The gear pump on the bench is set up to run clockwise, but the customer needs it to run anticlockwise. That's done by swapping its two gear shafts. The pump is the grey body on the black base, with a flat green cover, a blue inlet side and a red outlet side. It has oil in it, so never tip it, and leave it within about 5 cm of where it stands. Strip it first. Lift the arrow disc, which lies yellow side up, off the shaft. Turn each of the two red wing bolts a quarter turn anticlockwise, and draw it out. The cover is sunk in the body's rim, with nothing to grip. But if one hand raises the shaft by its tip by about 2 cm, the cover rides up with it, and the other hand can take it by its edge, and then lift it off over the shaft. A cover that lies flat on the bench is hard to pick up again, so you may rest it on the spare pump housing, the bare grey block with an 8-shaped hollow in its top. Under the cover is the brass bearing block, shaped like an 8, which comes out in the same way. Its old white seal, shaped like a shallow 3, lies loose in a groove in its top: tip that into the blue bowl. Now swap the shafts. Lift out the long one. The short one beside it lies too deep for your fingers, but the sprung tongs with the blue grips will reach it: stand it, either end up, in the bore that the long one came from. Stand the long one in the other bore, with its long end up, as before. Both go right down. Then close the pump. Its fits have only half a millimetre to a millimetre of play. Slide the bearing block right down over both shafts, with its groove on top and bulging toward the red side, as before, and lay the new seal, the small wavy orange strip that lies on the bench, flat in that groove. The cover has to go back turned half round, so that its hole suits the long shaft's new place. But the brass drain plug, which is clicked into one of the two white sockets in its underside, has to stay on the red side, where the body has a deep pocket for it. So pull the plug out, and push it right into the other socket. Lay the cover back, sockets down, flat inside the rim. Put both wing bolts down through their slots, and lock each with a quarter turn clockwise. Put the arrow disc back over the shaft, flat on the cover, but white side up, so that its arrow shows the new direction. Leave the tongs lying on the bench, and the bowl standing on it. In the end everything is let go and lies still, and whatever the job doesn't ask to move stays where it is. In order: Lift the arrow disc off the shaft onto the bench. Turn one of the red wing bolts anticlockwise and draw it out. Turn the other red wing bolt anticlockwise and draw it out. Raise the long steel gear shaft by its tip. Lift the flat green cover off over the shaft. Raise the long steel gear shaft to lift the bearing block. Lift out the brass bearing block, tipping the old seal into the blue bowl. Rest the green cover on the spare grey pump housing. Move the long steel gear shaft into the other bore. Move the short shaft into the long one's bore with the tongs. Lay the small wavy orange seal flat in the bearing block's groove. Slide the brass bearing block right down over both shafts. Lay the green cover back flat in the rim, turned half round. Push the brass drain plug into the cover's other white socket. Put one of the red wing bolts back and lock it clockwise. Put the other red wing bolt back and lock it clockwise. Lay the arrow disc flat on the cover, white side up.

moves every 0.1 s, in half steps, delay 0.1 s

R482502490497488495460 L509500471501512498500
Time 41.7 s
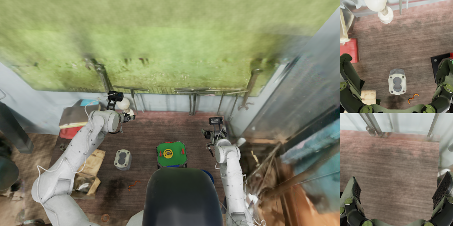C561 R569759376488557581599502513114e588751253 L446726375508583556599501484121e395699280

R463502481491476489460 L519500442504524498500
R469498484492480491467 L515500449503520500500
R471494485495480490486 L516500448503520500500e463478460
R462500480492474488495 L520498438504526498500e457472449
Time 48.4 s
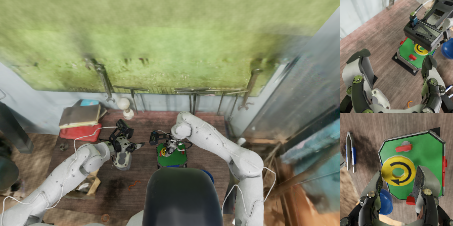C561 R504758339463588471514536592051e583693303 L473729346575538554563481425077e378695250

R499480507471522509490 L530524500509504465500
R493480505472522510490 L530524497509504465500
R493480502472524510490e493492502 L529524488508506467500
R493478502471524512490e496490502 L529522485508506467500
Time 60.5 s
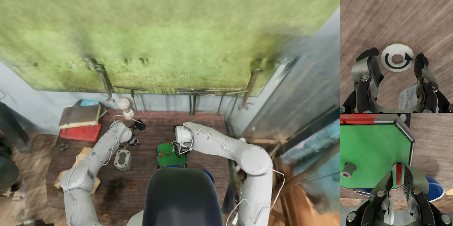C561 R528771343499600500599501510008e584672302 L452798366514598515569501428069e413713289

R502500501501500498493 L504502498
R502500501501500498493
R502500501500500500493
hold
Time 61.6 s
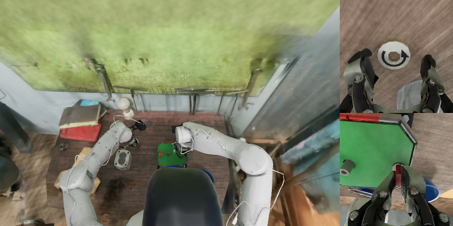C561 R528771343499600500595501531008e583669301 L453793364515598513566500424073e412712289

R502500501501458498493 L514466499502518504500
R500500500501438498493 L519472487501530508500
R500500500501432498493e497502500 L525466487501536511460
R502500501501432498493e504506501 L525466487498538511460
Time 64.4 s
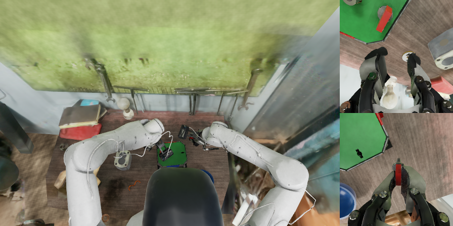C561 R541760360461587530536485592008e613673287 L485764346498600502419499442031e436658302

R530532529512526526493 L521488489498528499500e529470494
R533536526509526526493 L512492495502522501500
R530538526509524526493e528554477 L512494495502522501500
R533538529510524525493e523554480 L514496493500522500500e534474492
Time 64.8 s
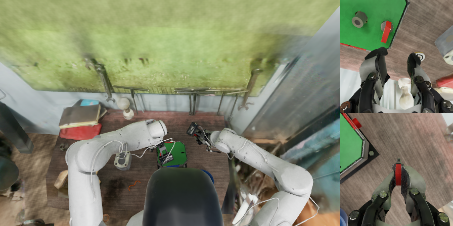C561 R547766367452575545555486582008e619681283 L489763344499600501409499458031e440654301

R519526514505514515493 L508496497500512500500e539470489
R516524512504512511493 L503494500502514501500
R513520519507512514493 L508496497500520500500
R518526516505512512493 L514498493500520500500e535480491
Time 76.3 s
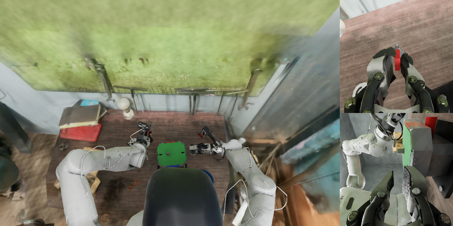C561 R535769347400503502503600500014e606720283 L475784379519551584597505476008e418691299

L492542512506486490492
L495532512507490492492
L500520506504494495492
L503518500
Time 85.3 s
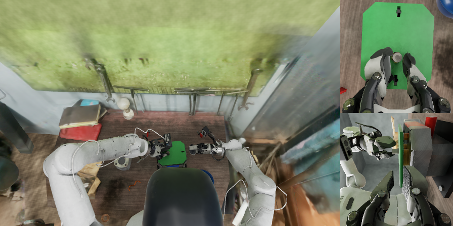C561 R535769347400503502503600500014e606720283 L506767340569572512516500401016e418664298

L510488506
L510486506
L510486506
L509486505
L507490504
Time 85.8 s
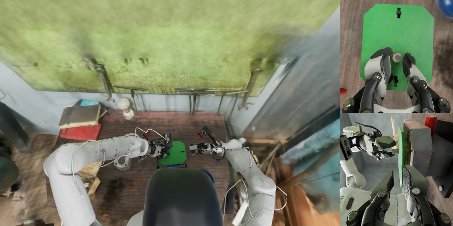C561 R535769347400503502503600500014e606720283 L506766340569571512516500401016e418665298

L507492504
L505492504
L505492504
L503488503
L500482500
L500484500
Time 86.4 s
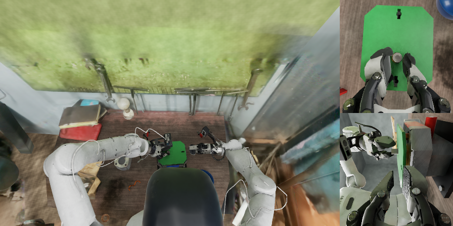C561 R535769347400503502503600500014e606720283 L507764340570571512516501401016e418664298

L500494500
hold
hold
hold
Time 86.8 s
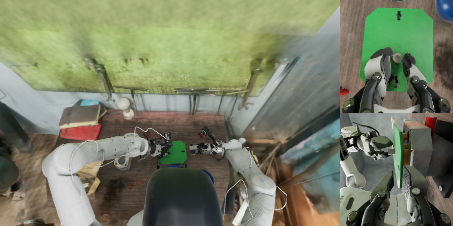C561 R535769347400503502503600500014e605720283 L507764340570570512516501401016e417664298

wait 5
R487504502
R478508504
R480510501
R487508499
R489504498
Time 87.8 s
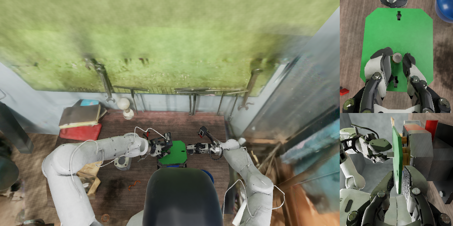C561 R532770348400503502503600500014e604721284 L507764340570570512516501401016e417663298

R484498497
R484494497
R489492501
R490492499
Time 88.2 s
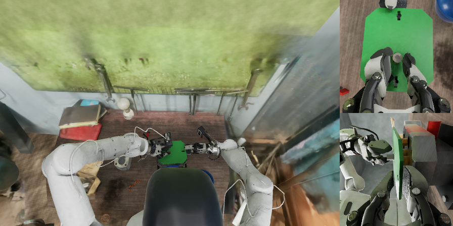C561 R528769348400503502503600500014e604721284 L507764340570570512516501401016e417663298

R490494499
R496496499
hold
R500500500500500500486
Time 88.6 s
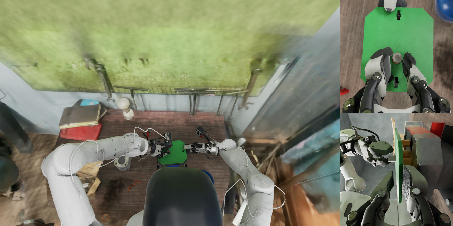C561 R527768348400503502503600500014e604720284 L507764340570570512516501401016e417663298

R502500501498500499486
R502500501498500499495
R502500501500500500494
R501500498500500500494
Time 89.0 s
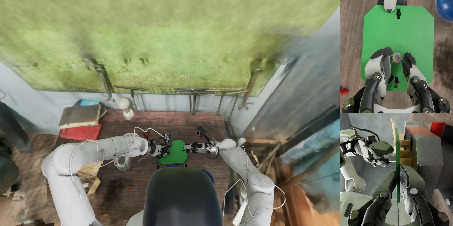C561 R527768348400503502503600499006e604720284 L507764340570570512516501401016e417663298

hold
hold
hold
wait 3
L500500500500502500519
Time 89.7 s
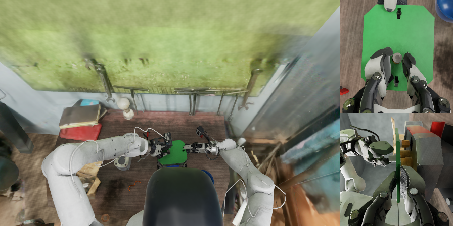C561 R527768348400503502503600499006e604720284 L507764340570570512516501401016e417663298

L500500500500502500519
L500500500500500500515
hold
hold
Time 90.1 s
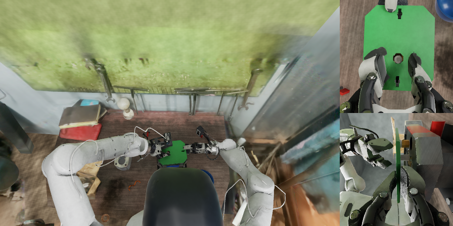C561 R527768347400503502503600499006e604720284 L507763341570570512516501401033e417663297

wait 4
L495474509
L488446519
L490446523
R500476503 L485444532
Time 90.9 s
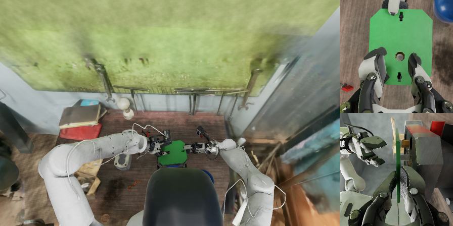C561 R527768347400503502503600499006e607718284 L505755343570571511515500401033e416659295

R500452503 L477434541
R498440490503504503494 L474422557
R494442476503506503494 L474424554e483486485
R488454453500510506494 L476436548e486492488
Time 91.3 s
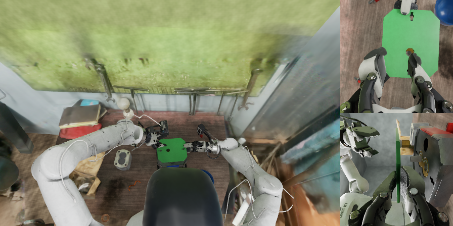C561 R527758346400502506502600499006e613715280 L500743350570571510515500401033e414655293

R483462440502514510494 L481444542
R481470428502514510494 L484448536
R481472428501516511494 L490468523
R483470429501516511494e541498438 L496488510
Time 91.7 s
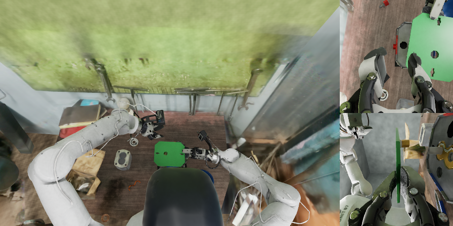C561 R523751335402495519495600502006e624711270 L497734357570570512516501401033e413653291

R483474429501516511494e534500440
R483470432501518511494
R480470429501516511494
R481470428501516511494
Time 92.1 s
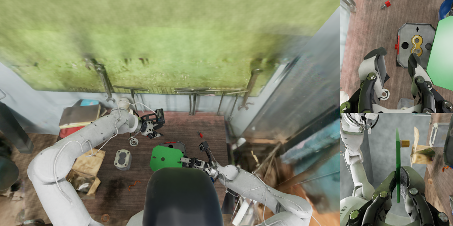C561 R520745322406487532488599505006e630710260 L497734357570570512516501401033e413653291

R489484455542514492494
R496496480582514471494
R500496500597516465494
R500496497602516462494e501518477
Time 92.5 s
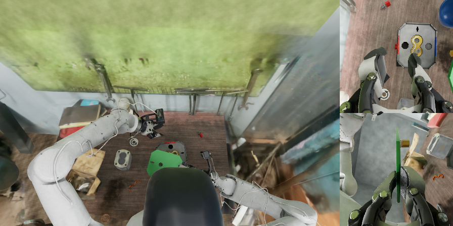C561 R519743316407486535504588547006e632710255 L497734357570570512516501401033e413653291

R500496497608516462494e500518476
R501494498611518462494
R501494498611518462494
R500494497608516462494
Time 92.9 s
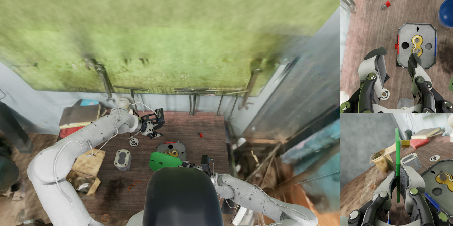C561 R519743317408486535530528591006e632712252 L497734357570570512516501401033e413653291

R498494496601514464494
R498496496595514464494
R500498497594514466494
R500498497594514466494e498510490
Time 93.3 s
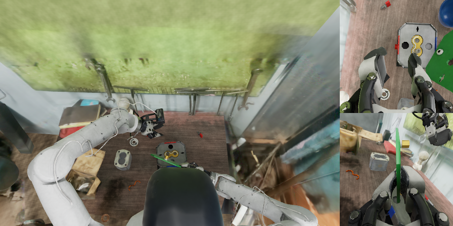C561 R519741316407485535537449578006e632712251 L497734357570570512516501401033e413653291

R498502499593514464494e498512490
R498500499594514466494
R498500499594514466494
R497500500591516466494
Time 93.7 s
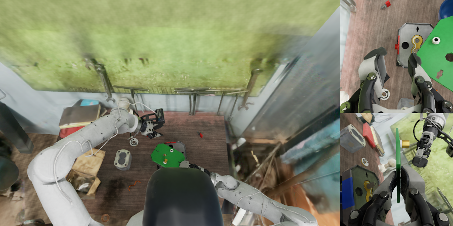C561 R519742315407486534521404518006e632714251 L497734357570570512516501401033e413653291

R470512498548510478494
R442520494508506491494
R433520489498504496494
R433520489497504497494
